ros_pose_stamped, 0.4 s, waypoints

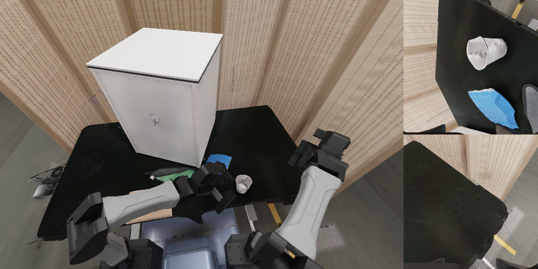R 228 -454 253, 52 -46 -72, -67 -75 0, 74. L 281 -135 174, 44 -66 -61, -33 51 -79, 73. Camera -66 -52 817, 66 -2 -75, -5 -100 -1
right_pose: {position: {x: 0.2283, y: -0.4544, z: 0.2534}, orientation: {x: 0.867, y: -0.330, z: 0.348, w: 0.133}}
right_gripper: {position: 0.0740}
left_pose: {position: {x: 0.2810, y: -0.1353, z: 0.1744}, orientation: {x: -0.256, y: 0.859, z: -0.423, w: 0.132}}
left_gripper: {position: 0.0726}

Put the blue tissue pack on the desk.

finished: true
